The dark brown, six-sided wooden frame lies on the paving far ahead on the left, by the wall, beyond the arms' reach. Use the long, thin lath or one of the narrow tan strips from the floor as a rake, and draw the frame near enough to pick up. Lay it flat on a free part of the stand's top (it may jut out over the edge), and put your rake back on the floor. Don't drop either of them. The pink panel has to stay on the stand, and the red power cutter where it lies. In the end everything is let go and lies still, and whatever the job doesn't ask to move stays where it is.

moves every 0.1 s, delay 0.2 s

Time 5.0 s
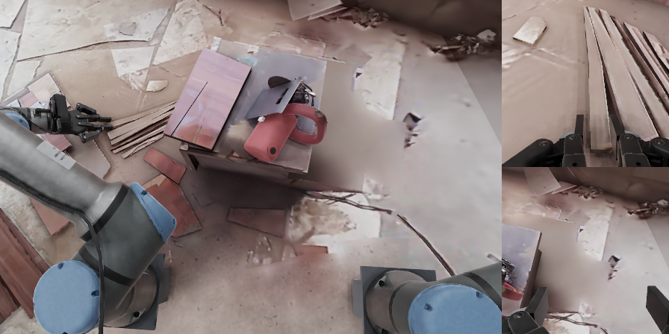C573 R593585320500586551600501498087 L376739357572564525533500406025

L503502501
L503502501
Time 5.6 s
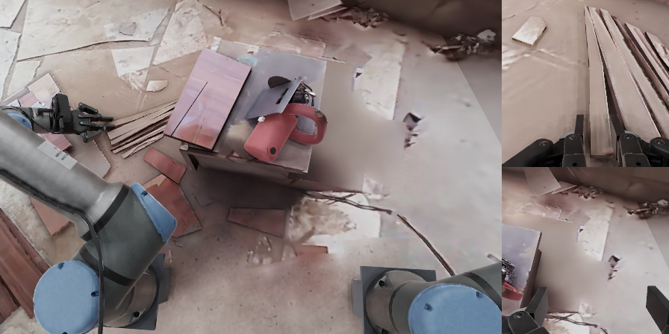C573 R593585320500586551600501498087 L377739358572564525533500406025

hold
L500500500500501500475
L500500500500501500475
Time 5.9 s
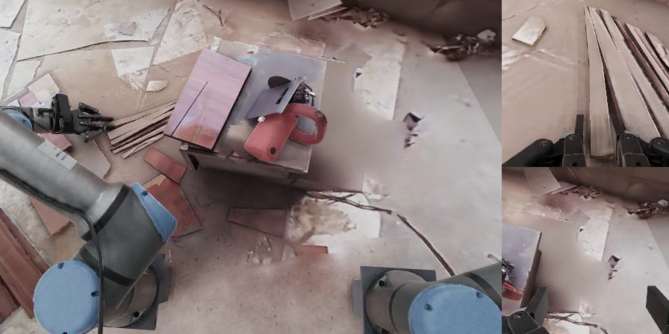C573 R593585320500586551600501498087 L377739358572564525533500406025

L500500500500501500476
L500500500500500500481
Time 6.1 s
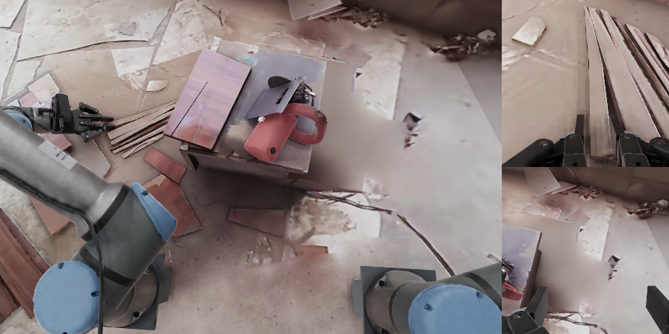C573 R593585320500586551600501498087 L377739358573564525532500405019

L498481504500500500481
L497463507500500500481
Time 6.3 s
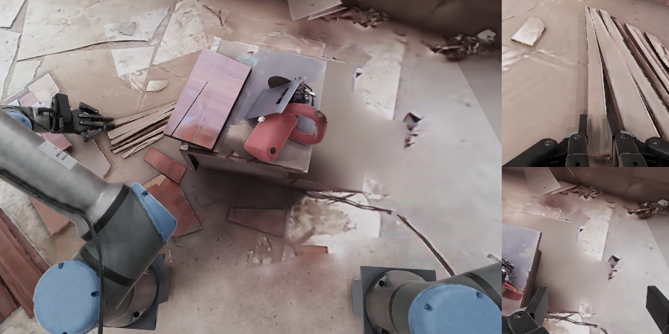C573 R593585320500586551600501498087 L377739358573564525532500405019

L488447519501498505490
L480447527502497509490
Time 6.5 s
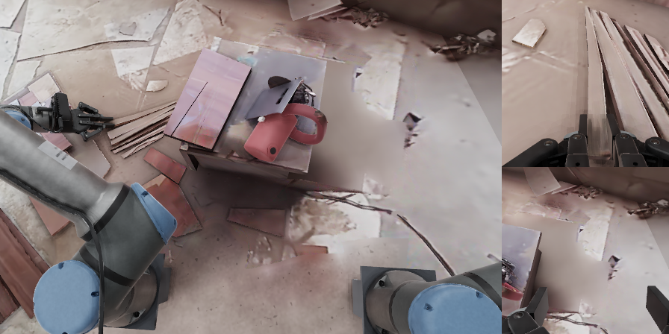C573 R593585320500586551600501498087 L377734359573564525532500405019

L467453541503494515490
L460460549504492519490
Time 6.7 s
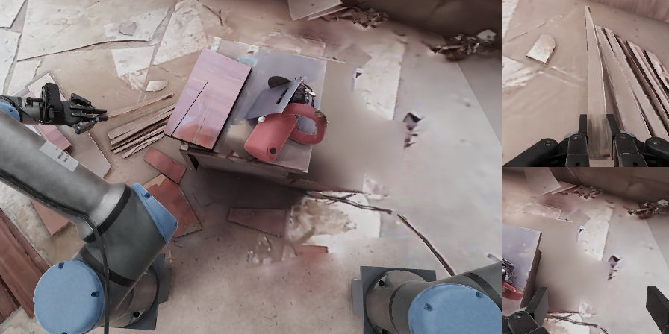C573 R593585320500586551600501498087 L374724363569567527534502406019

L457465556504490523490
L459465557504490524490
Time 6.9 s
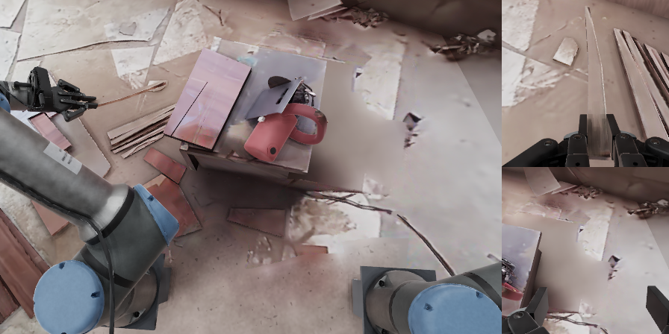C573 R593585320500586551600501498087 L367717371560574531538508408019

L461467559504490524490
L462468561505489525490
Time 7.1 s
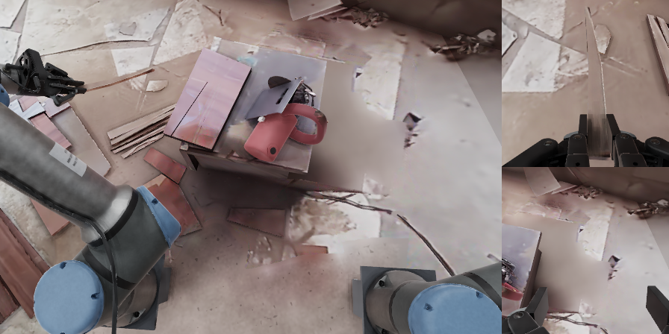C573 R593585320500586551600501498087 L359711382546581536542516411019

L465470563505489526490
L468472564505489526490
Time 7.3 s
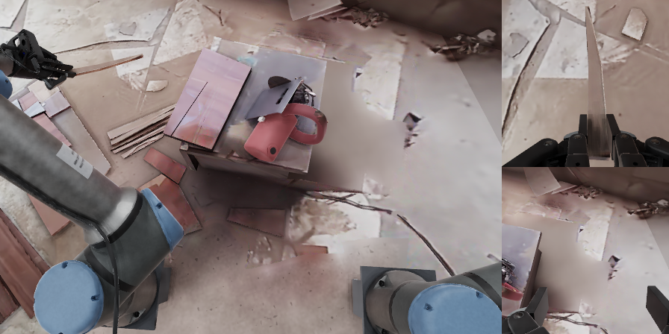C573 R593585320500586551600501498087 L352706392531586541545525414019

L471478566505489526490
L473481568505489526490
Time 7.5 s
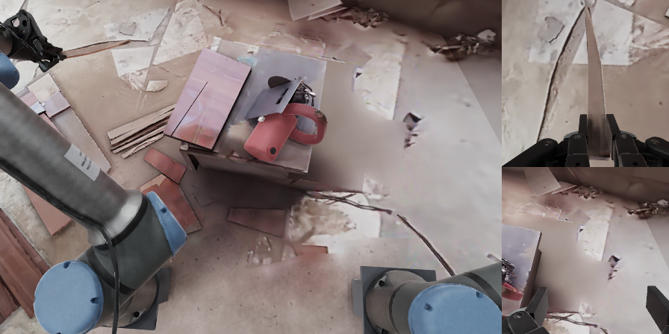C573 R593585320500586551600501498087 L346700404513588545545535418019

L475486569505489526490
L477488569504489526490
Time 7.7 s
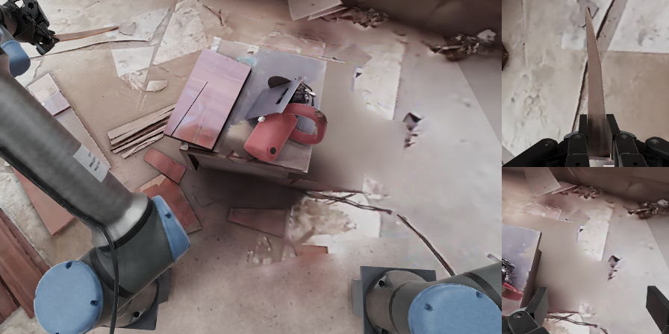C573 R593585320500586551600501498087 L341697416495587548544545423019

L479494571505489526490
L480496573505489526490
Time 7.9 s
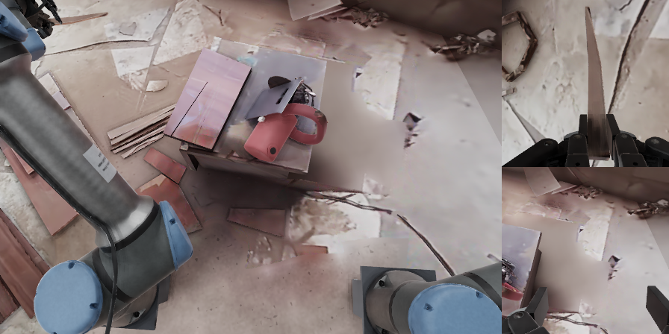C573 R593585320500586551600501498087 L336695429477584550541555427019

L481501568505490523490
L483503563504490521490
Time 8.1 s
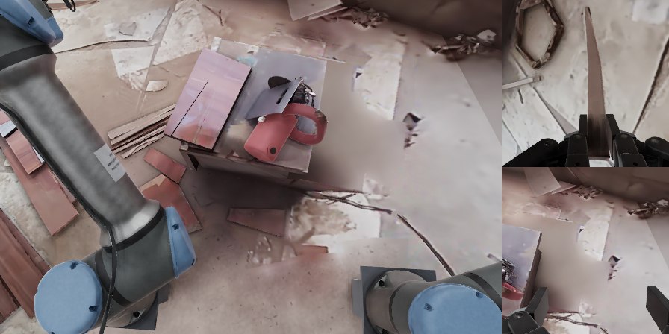C573 R593585320500586551600501498087 L332694442460577550536563432019

L488505544502493515490
L493504531501495511490
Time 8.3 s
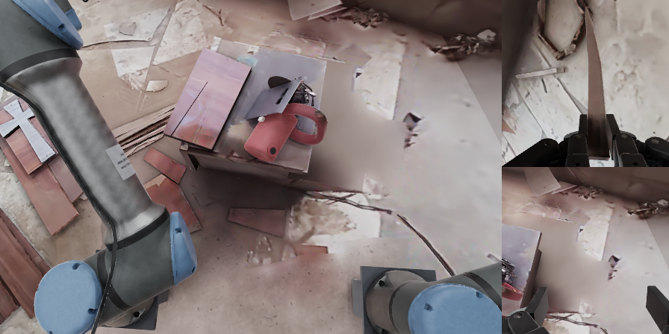C573 R593585320500586551600501498087 L329694453447569549532570436019

L496503515500498506490
L498502513501499504490
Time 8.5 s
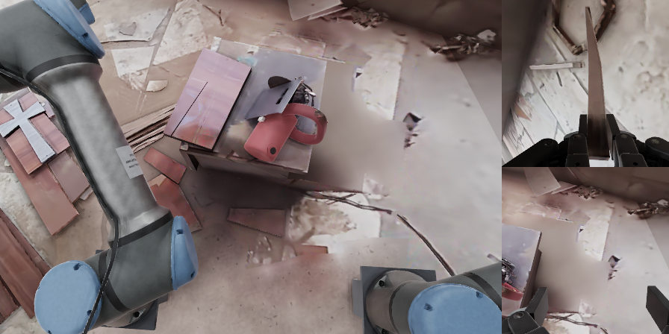C573 R593585320500586551600501498087 L327695460440565548528573437019

L499502506
L499500503
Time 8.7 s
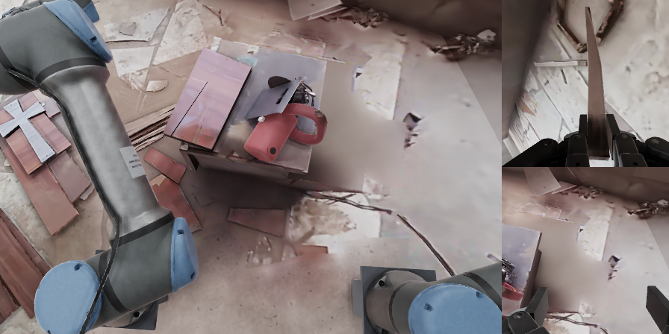C573 R593585320500586551600501498087 L327695462438563547527574438019

hold
hold
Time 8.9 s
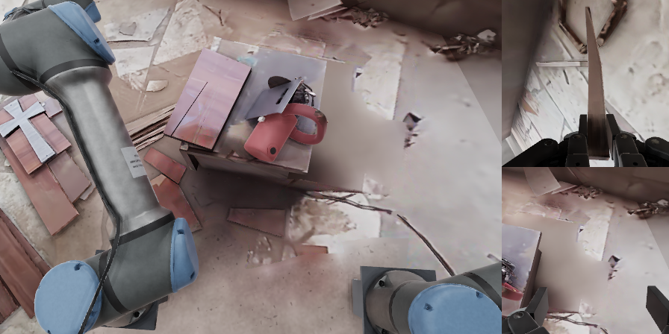C573 R593585320500586551600501498087 L327695463438562548527574438019

L506512498
L513524495
L515530493499501500490
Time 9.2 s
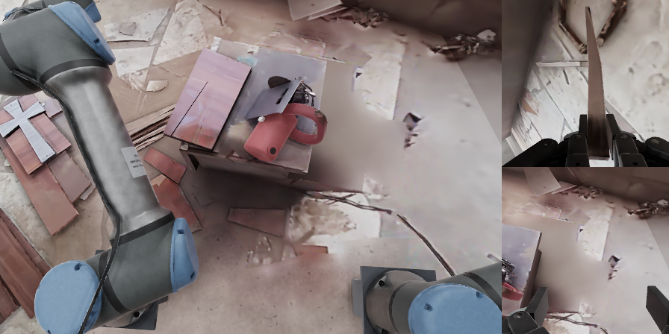C573 R593585320500586551600501498087 L327696463438562548526574438019

L511526492
L512513486497501500490
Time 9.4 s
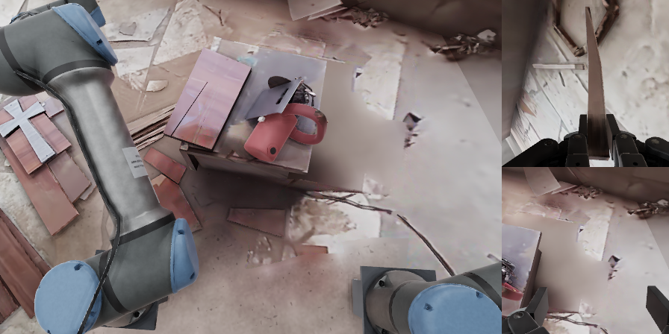C573 R593585320500586551600501498087 L330702462438562548526574438019

L517503480496500500490
L523494468494500500490
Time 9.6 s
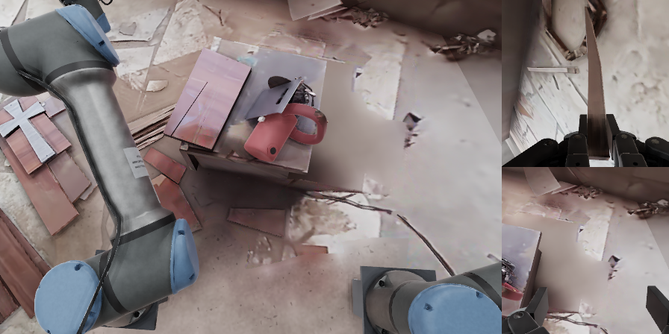C573 R593585320500586551600501498087 L331705460438562548526573437019

L523490462494500500490
L524489456494500500490
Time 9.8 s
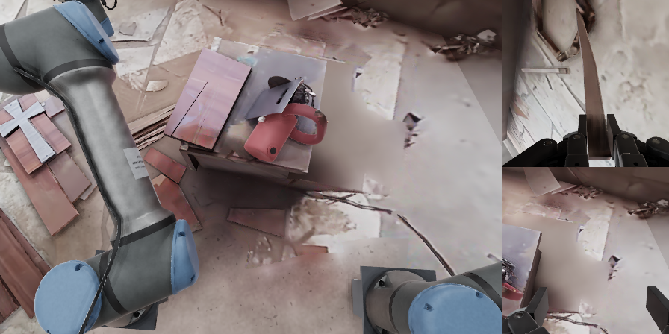C573 R593585320500586551600501498087 L335705455438564545526571435020

L524490456494500500490
L525492454495500500490
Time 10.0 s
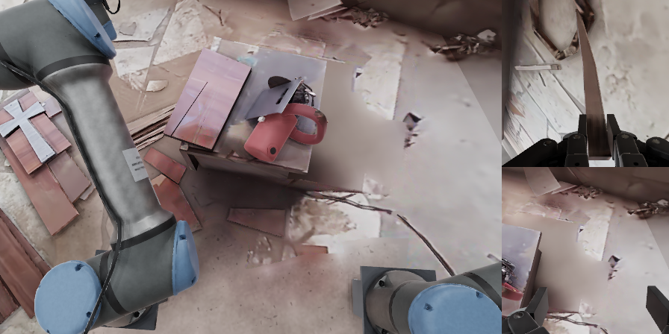C573 R593585320500586551600501498087 L339703447438566542526568432020

L525493453496500500490
L525496450
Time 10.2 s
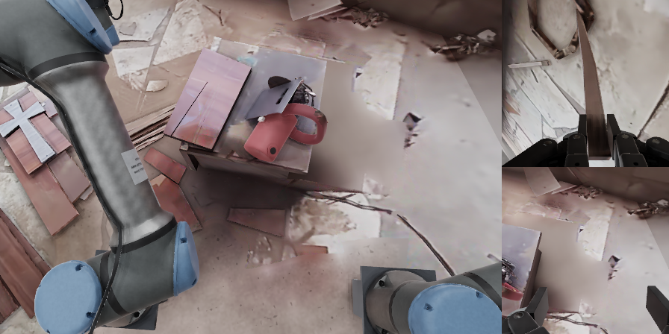C573 R593585320500586551600501498087 L344702438438568540526566429020

L525498447
L525499446
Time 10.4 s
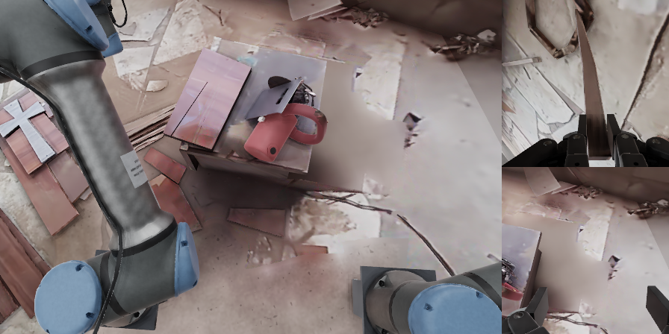C573 R593585320500586551600501498087 L348701430438568539526564428020

L525500446
L525500447
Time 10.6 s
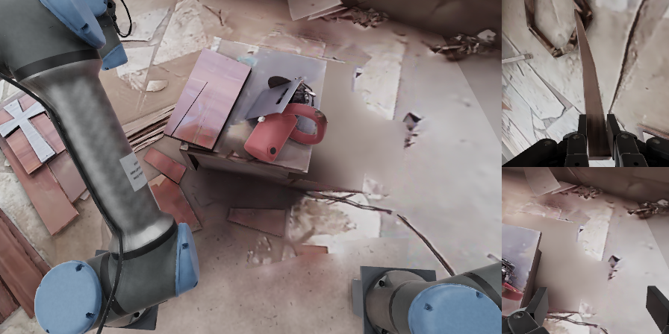C573 R593585320500586551600501498087 L353701420438568539526564428020

L525500447
L521492450501501500490
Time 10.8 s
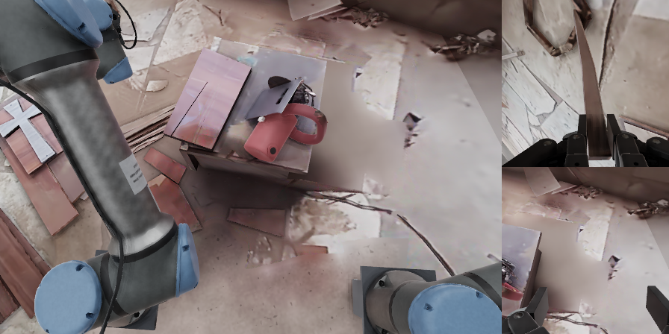C573 R593585320500586551600501498087 L358702410438568539526565428020

L518485454502501499490
L508474469504501497490
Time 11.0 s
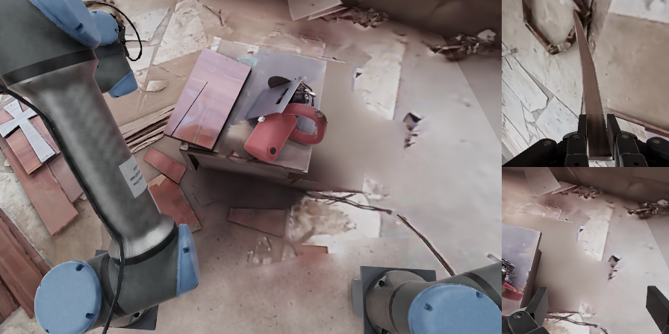C573 R593585320500586551600501498087 L362701400438568539526565428020

L499467480505501496490
L495475493504501498490
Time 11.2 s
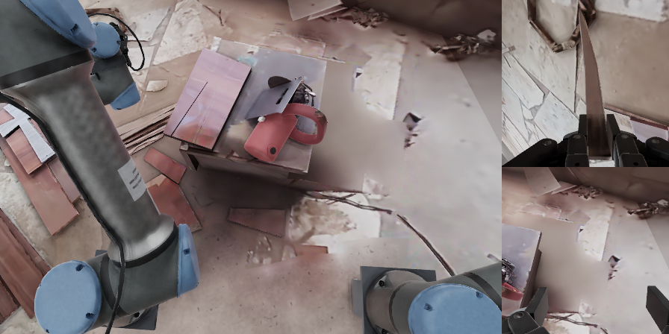C573 R593585320500586551600501498087 L365698393440569541526565429019

L497488497
hold
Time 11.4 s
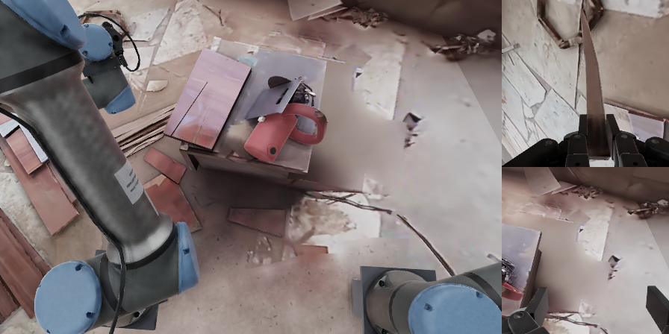C573 R593585320500586551600501498087 L364692391441568543527567431019

hold
hold
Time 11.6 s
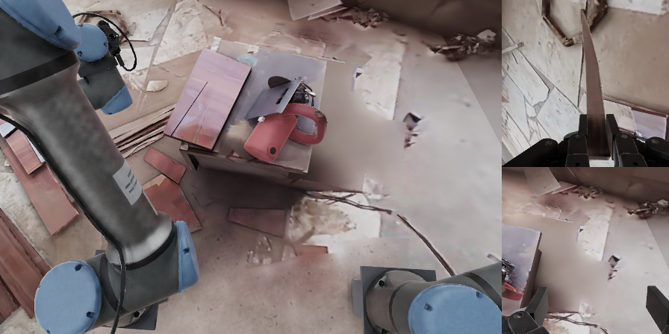C573 R593585320500586551600501498087 L363692391441568543527567431019

L498499489498504489490
L496499479497507479490
L494504467496511467490
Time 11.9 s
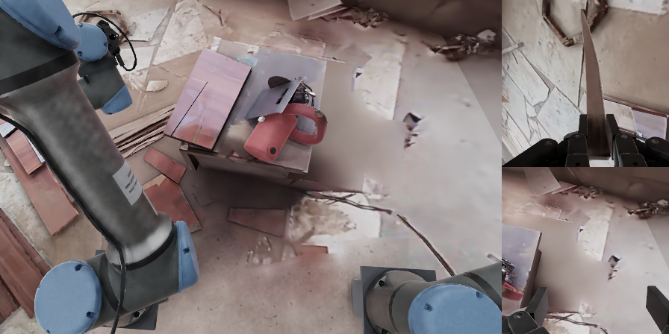C573 R593585320500586551600501498087 L364692391443570544528566430019

L494510466496513463490
L497521465495515459490
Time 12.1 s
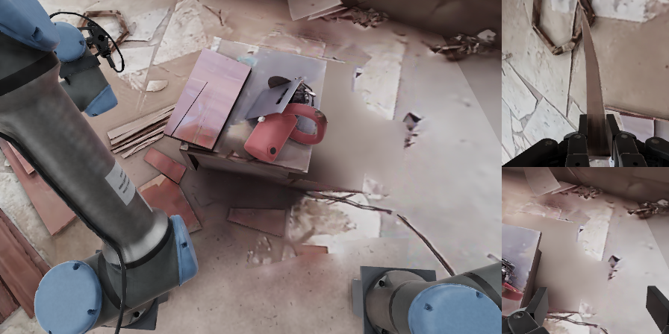C573 R593585320500586551600501498087 L363692385461580545535558427019

L499526468495515460490
L506538471495514460490
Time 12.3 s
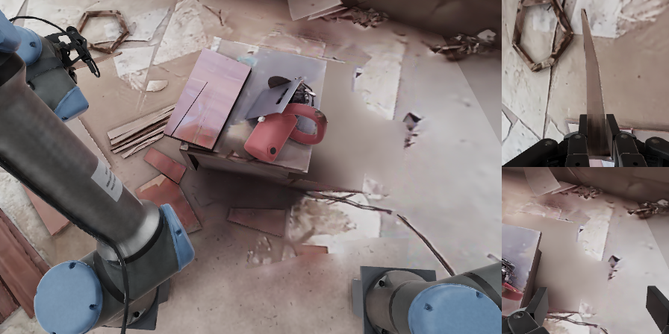C573 R593585320500586551600501498087 L362696379487589545542546421019

L510544472495514460490
L520554474495514459490
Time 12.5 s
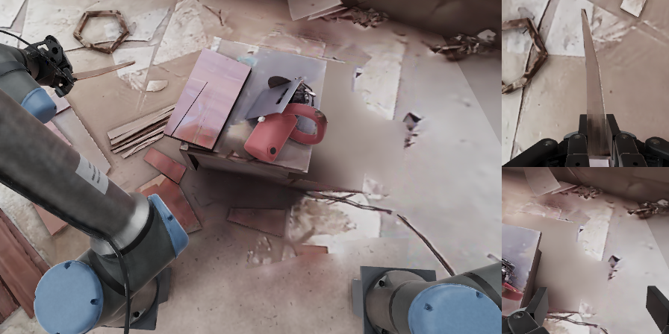C573 R593585320500586551600501498087 L363702373514590542544532416019

L526558475495515460490
L529558479496512467490
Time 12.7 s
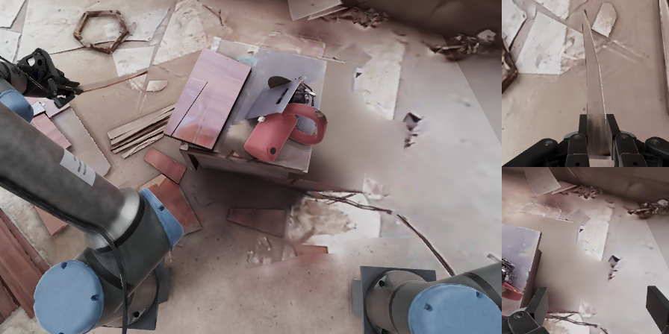C573 R593585320500586551600501498087 L366711368540584536543518411019

L526555482497510474490
L517545487498505486490
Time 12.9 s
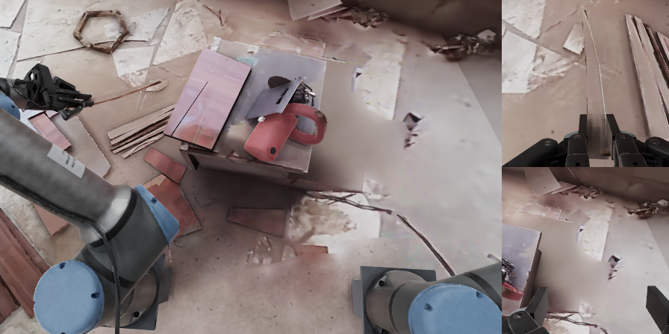C573 R593585320500586551600501498087 L371722364562573530537506407019

L508538490499502494490
L502525495
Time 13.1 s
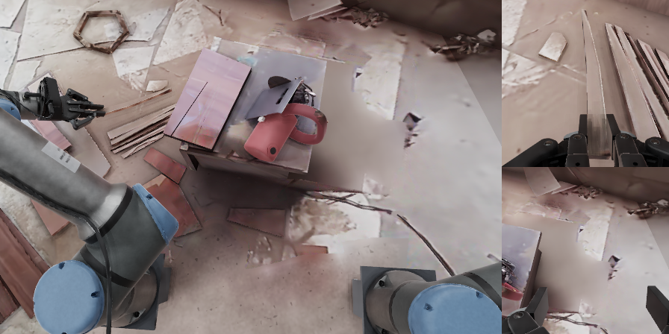C573 R593585320500586551600501498087 L376731362571565526534500406019

L500519497
L500509499
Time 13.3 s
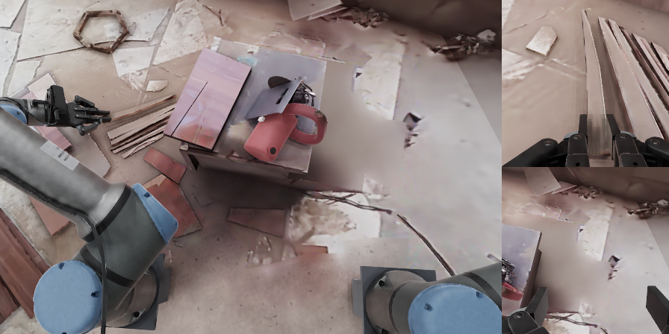C573 R593585320500586551600501498087 L376736361571565526534500406019

L500504499
hold
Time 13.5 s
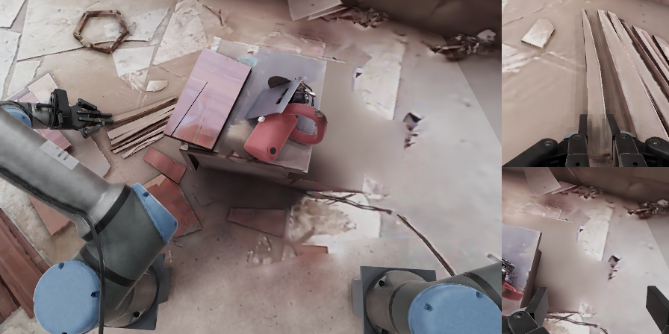C573 R593585320500586551600501498087 L376738361571565526534500406019

hold
hold
